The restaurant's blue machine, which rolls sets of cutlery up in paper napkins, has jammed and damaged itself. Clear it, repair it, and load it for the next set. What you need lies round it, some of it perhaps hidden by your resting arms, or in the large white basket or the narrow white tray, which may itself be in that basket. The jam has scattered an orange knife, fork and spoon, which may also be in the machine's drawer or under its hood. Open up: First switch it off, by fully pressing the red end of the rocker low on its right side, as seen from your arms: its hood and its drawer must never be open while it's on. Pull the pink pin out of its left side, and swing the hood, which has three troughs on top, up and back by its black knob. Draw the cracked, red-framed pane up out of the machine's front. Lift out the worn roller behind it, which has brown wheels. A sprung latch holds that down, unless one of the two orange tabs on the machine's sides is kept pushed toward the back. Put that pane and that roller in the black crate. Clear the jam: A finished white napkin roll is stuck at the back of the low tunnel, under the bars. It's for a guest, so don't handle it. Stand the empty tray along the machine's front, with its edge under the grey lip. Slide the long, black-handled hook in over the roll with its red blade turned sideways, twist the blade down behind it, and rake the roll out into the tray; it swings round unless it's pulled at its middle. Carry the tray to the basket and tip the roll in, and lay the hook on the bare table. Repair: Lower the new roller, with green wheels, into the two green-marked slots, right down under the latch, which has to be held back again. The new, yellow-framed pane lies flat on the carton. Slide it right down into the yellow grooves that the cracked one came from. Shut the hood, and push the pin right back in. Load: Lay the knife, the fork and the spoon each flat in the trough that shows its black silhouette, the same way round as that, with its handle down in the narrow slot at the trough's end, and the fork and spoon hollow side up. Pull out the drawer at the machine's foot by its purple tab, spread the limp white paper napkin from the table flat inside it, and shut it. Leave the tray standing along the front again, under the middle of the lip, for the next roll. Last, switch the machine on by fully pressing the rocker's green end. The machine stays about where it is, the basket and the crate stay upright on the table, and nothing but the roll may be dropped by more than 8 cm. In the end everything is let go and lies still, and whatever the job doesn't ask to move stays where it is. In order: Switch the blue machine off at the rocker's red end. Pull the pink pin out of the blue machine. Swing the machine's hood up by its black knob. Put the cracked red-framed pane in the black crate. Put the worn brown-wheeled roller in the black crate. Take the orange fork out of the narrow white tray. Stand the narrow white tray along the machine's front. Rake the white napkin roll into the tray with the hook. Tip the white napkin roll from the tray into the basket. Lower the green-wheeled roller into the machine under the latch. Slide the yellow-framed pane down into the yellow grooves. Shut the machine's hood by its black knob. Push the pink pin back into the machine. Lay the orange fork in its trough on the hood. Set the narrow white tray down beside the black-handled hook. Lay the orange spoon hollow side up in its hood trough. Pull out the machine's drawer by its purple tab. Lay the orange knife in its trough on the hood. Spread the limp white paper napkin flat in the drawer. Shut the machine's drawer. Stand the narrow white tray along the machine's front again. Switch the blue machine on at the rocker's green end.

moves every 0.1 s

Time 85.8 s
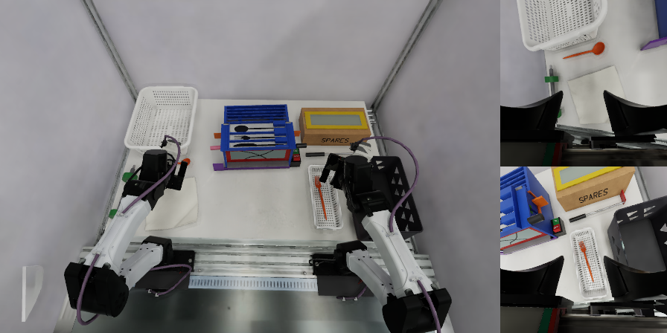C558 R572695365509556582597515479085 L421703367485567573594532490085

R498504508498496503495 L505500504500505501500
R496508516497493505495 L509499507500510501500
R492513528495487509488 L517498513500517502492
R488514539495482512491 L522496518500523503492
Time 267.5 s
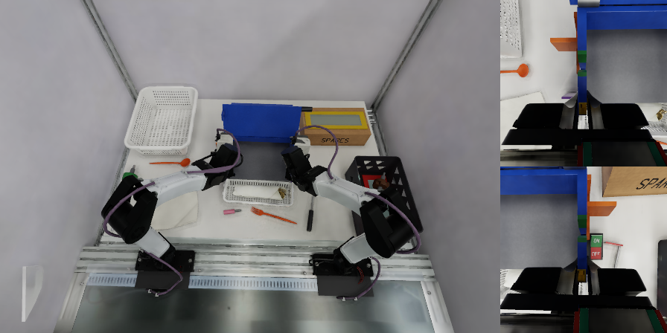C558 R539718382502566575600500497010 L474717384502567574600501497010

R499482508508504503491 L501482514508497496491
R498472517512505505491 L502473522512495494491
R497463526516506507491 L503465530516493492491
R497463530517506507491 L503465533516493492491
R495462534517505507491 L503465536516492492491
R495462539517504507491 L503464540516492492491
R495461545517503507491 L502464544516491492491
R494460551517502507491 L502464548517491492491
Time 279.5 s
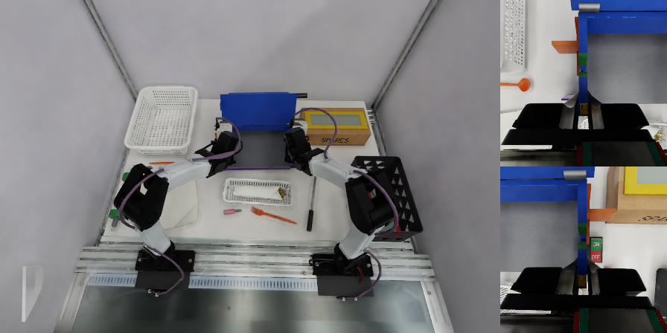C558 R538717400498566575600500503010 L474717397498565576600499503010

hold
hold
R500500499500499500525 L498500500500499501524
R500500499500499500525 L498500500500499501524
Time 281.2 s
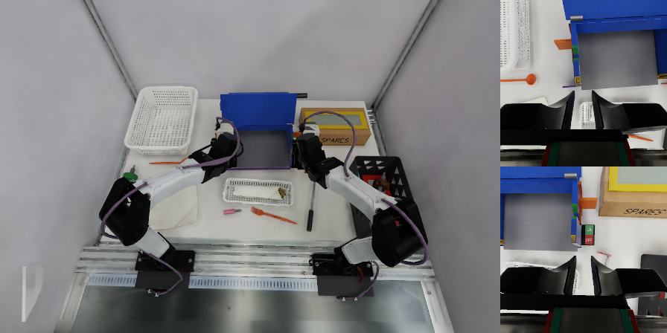C558 R543705387494563578600502506029 L477706388504563578600498497034

R539507467496493497494 L505515472492518507500
R538507467496491497500 L507512473493520506500
R525508475496492497500 L505510477494516505500
R523509475495490497494 L505510477494516505500
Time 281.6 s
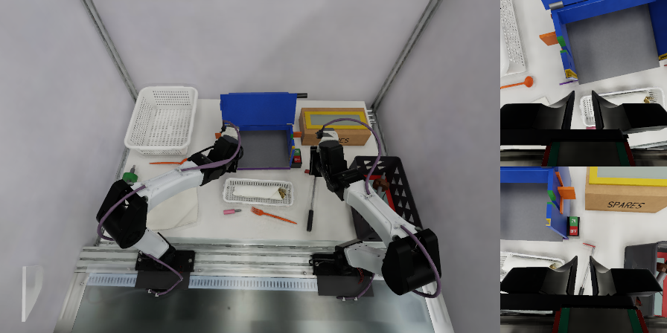C558 R557703380494562579600501506024 L479707384512566574598502482034

R524511473495489498494 L506511477494517505500
R533513467494490498500 L507512475493519505500
R524511473495491498500 L505511477494515504500
R506510482495491498500 L507511474494518505500
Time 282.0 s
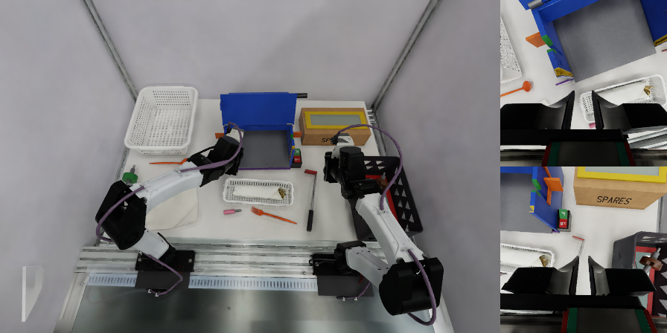C558 R567701373492561579600500510018 L481708382520569570595505468034

R495515489494491499500 L510512471493522505500
R493518491493493499500 L512512467493527506500
R495517493494494499500 L513513465493529506500
R496516494495495499500 L513513464493530506500
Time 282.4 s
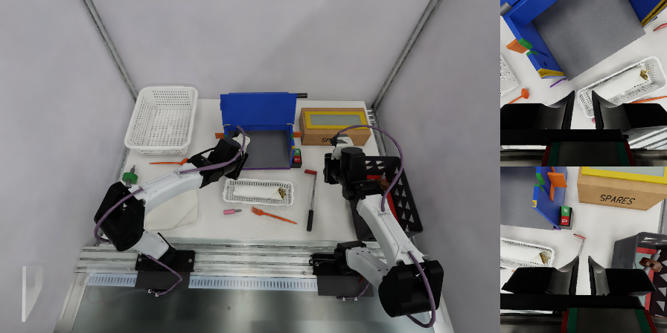C558 R567702372489562577599500514018 L485708377531572562586507449034

R497514495495497499500 L514513464494531505500
R498509496497498500500 L514513464495531504500
R499503499 L514513464495532504500
L514512463496532503500
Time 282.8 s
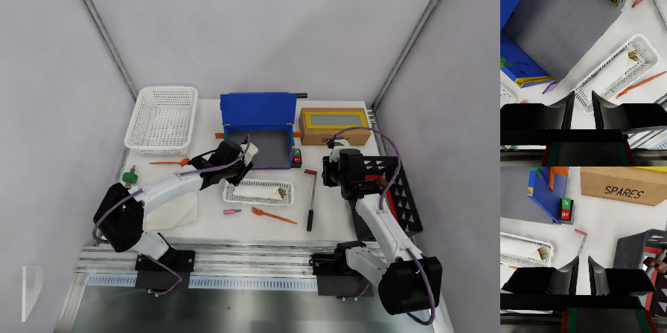C558 R566705371487565575599500517018 L490710371544574551569509428034

L515511463497532501500
L515511463498532500496
L515510463498532499500
L517508464499532498500
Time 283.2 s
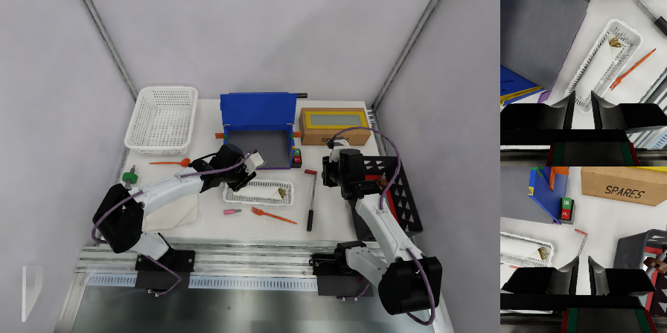C558 R566705371487565574599500517018 L494712365555575538548509413030

L517507465500533497500
L517507465500531497500
L515506468500529497500
L514505471499525497500
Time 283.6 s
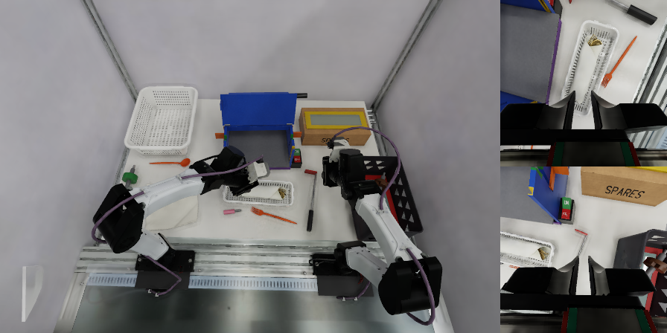C558 R566705371487565574599500517018 L498712359563573524525511404030

L509506476498519498500
L507507477497516498500
L507508477497515499500
L507509476496515499500
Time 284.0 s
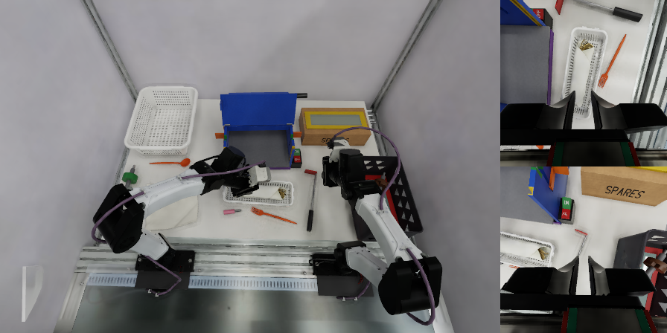C558 R566705371487566574599500517018 L501711357567572518513513402030

L507510475496516499500
L507511476496516499500
L505511478495513500500
L503510480495510500500
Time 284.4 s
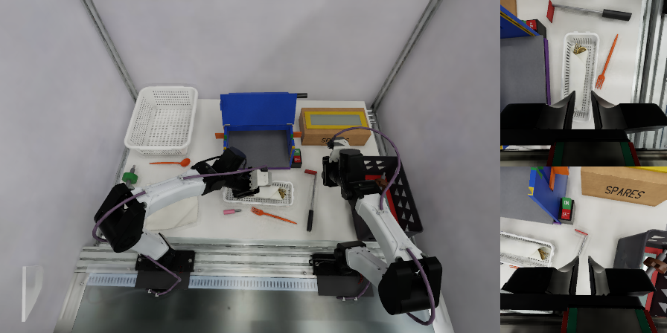C558 R566705371487565575599500517018 L502712355570571513504514401030

L501509482494507501500
L500508483494506501500
L500509484494505501500
L500508484494505501500
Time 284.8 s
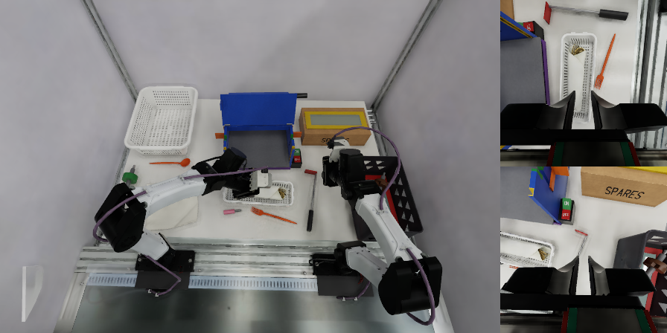C558 R566705371487565575599500517018 L503712354570571510501513401030

L500508486495504501500
L499507489496503501500
L498506493497501501500
L497505496
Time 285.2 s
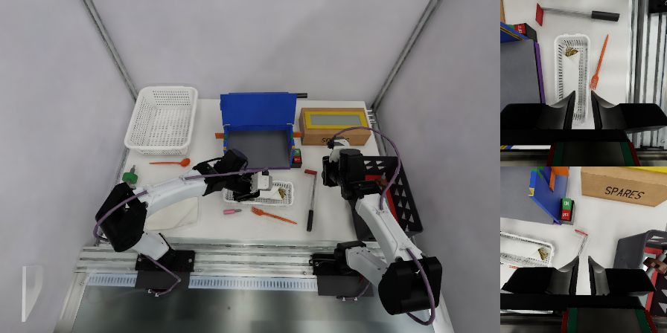C558 R566705371487565575599500517018 L503713351570571506498510401030

L497505498
L498503499
L499502500
hold
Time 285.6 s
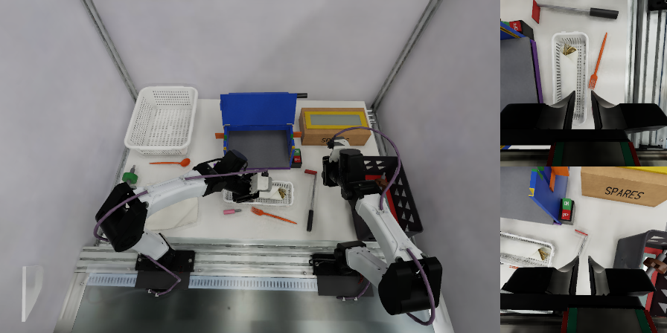C558 R566705371487565575599500517018 L503714350570572505497509400030

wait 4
L502507499501501500500
L505514496501503500500
L504520496
L504519499
L504510504503501497500
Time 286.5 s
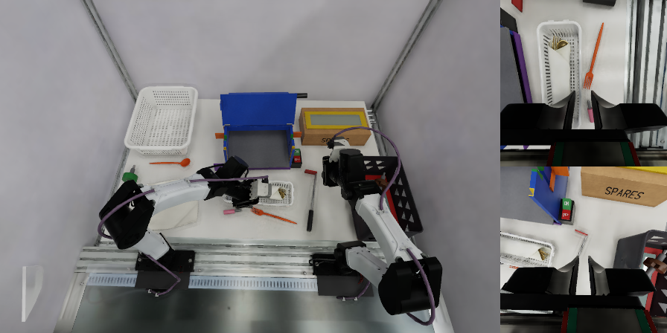C558 R566705371487565575599500517018 L502722347567574501496506400030

L506505506504500496500
L508503508504501495500
L507504507503501496500
L506503506503501497500
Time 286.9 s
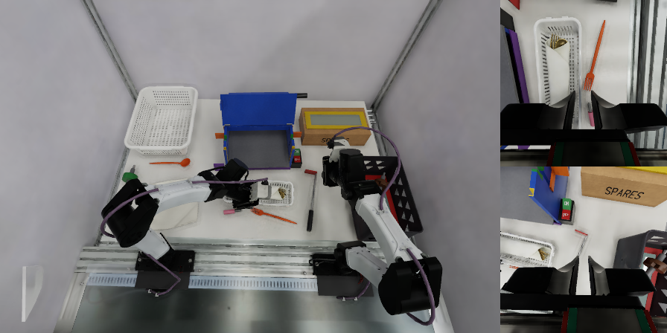C558 R566705371487565575599500517018 L502725348568574502496507400030

L506502506503501497500
L506502506503501497500
L506504506503501497500
L505504505502501497500
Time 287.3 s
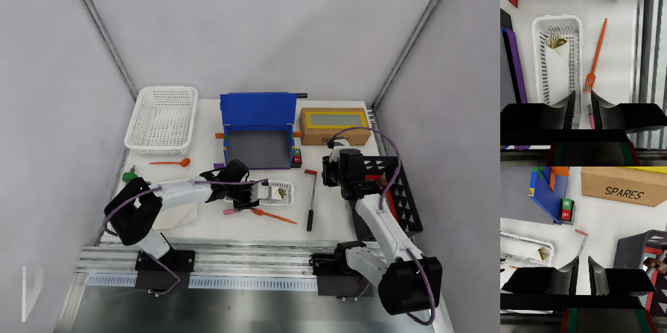C558 R566705371487565575599500517018 L503726348568573502496507400030

L504500505503501497500
L505497505503501497500
L505495505503501497500
L504495505503501497500
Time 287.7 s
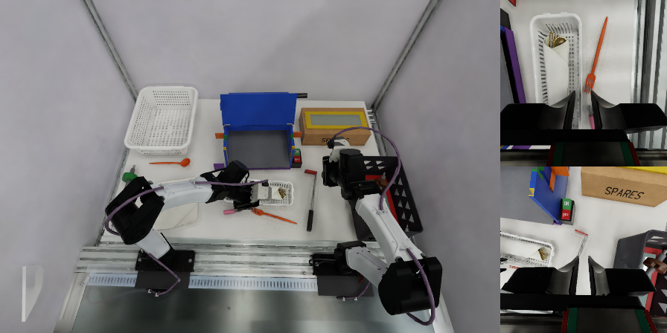C558 R566705371487565575599500517018 L503727348568573502496507400030

L504495505502501497500
L503496504502501498500
L503497502
L502498501
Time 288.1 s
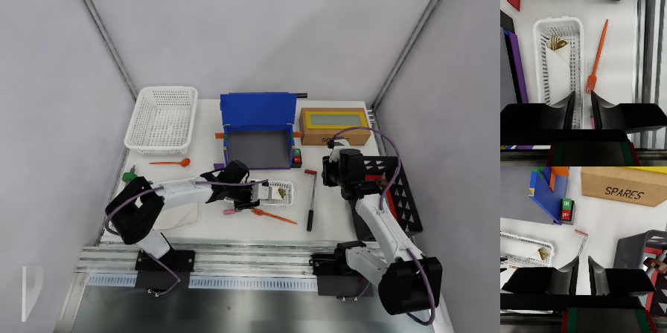C558 R566705371487565575599500517018 L503727349569572503495509401030

L502498501
L501498501
L501498501
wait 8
L501499501500499499483
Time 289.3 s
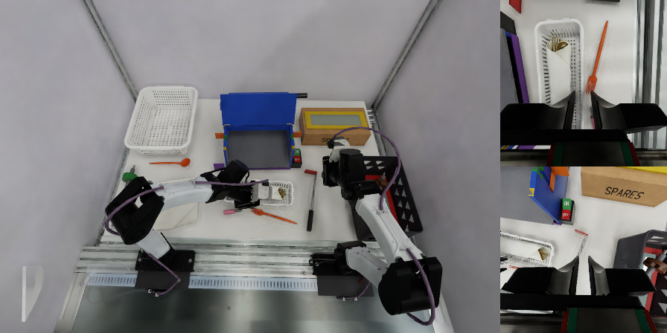C558 R566705371487565575599500517018 L504727349570572503495509401028

L500499500500499500483
L500500500500499500488
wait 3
L499501500
L499502500
L499504500
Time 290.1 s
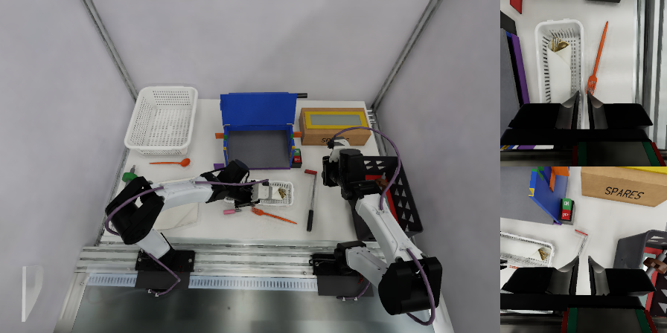C558 R566705371487565575599500517018 L504726349570572503495509401014

L499505501
L499505500500500500487
L498506499500500501487
L498506498499500501494
